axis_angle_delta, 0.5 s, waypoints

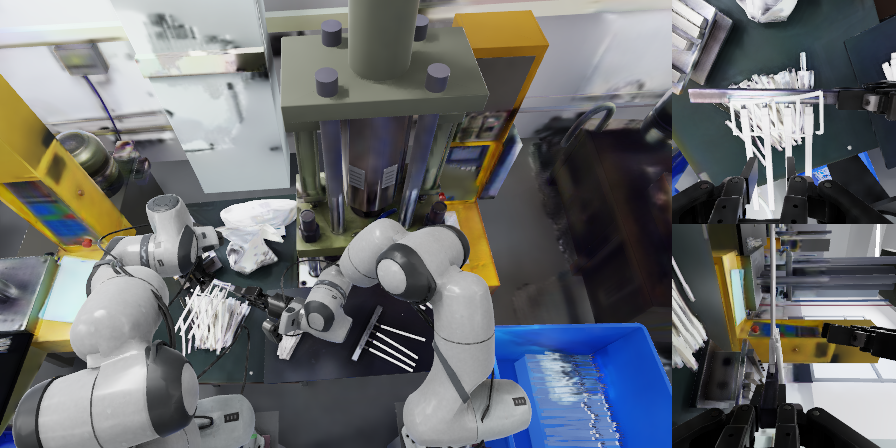R 398 259 191, 42 91 -3, 1 2 100, 16. L 391 357 266, -13 6 -99, -42 -91 0, 30. Camera -101 -28 1327, 53 -1 -85, -6 -100 -2

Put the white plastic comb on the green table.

right position: 0.0 0.0 0.0; rotation: 0.99 0.12 -0.10 0.1; gripper: 0.0
left position: 4.9 -1.5 -4.0; rotation: -0.91 0.42 0.03 7.1; gripper: 2.2
